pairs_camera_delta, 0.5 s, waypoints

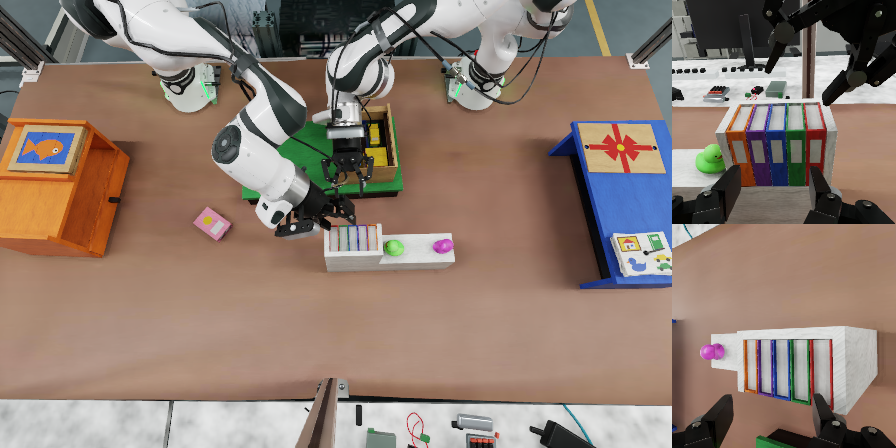R 12 -2 821, 55 38 74, -83 20 52, 69. L 35 -78 895, 5 100 8, -100 5 4, 60. Camera 1049, -1 -32 -95

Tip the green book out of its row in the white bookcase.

R: position x=+3 y=+2 z=+0 rotation rx=+0.1 ry=+0.3 rz=-0.2 grip=-1 | L: position x=-17 y=+13 z=+14 rotation rx=+0.0 ry=-2.1 rz=+1.2 grip=+1
